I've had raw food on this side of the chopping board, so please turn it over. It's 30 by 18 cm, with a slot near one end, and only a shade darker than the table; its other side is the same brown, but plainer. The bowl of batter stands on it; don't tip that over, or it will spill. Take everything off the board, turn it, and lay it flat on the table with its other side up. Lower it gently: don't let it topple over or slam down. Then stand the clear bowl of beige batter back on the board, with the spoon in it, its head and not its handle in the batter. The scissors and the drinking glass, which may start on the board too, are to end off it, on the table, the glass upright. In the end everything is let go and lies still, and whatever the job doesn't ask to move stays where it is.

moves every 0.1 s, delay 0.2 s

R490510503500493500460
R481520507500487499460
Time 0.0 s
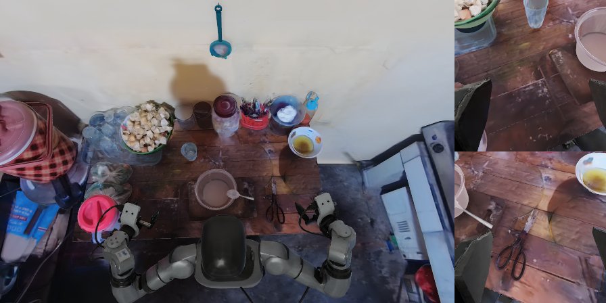C567 R567712299463557574589501545080e579708230 L429719294526561575594500467080e423712226

R466534512500476497465
R456544515500469496484
R449551515500465495494
R446553514500464495500
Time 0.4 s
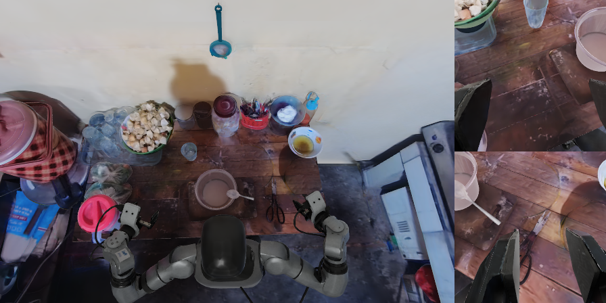C567 R559720302451557566580500560034e579710232 L429719294526561575594500467080e423712226

R445554513500463493500
R446554511499463493500
R450553509498465492500
R452553506497467492500
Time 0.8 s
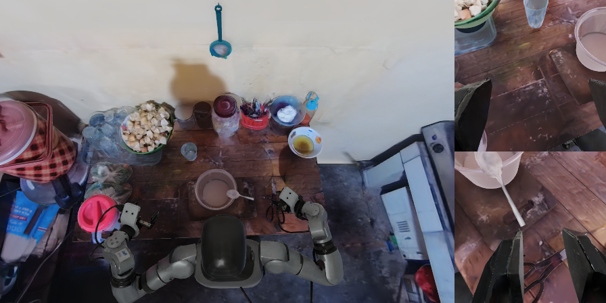C567 R539737306431560540546494589031e580714241 L429719294526561575594500467080e423712226

R463545502497474492500
R473537498497481493500
R487523495497490496500
R494509497499495498500
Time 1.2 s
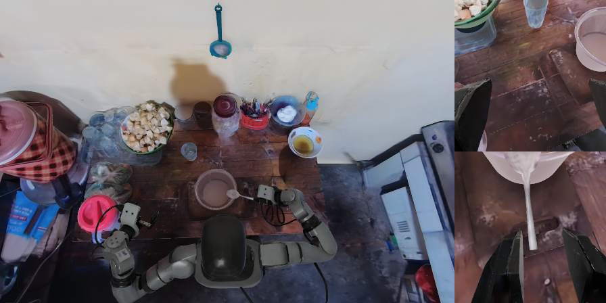C567 R523753309426566514511492599031e580718258 L429719294526561575594500467080e423712226

hold
R498497501
R498496502
R498496503
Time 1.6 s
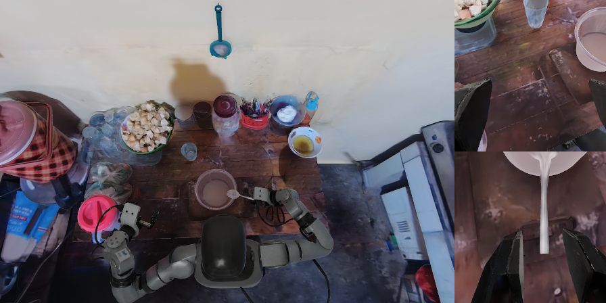C567 R521758307428568507506495600031e579720261 L429719294526561575594500467080e423712226

R498496502
R499497501
hold
hold
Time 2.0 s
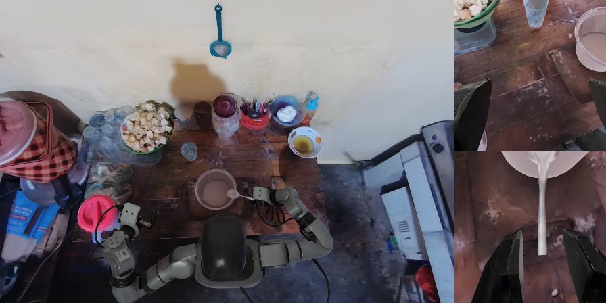C567 R521757307427568508505494600031e579720261 L429719294526561575594500467080e423712226

hold
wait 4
R493508502
R486515504
R482520505
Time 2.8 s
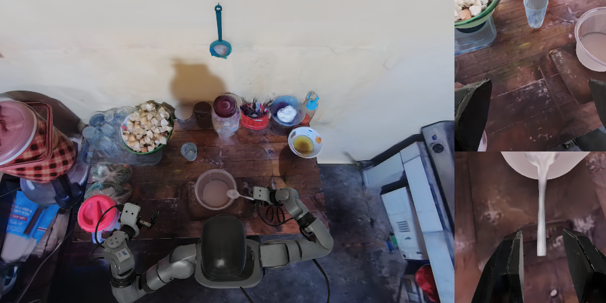C567 R520757307427568508504493600031e578720261 L429719294526561575594500467080e423712226

R485523503
R492516501499501498469
R498510500499500498469
R500505500499500499484
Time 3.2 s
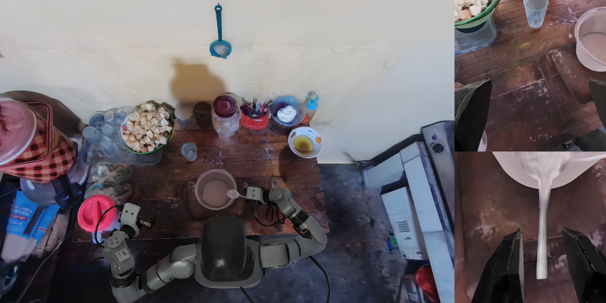C567 R514762309427568508504493600016e575725264 L429719294526561575594500467080e423712226

R500503500499500499495
R500503499499501499495
R500503499499501499495
R500495499
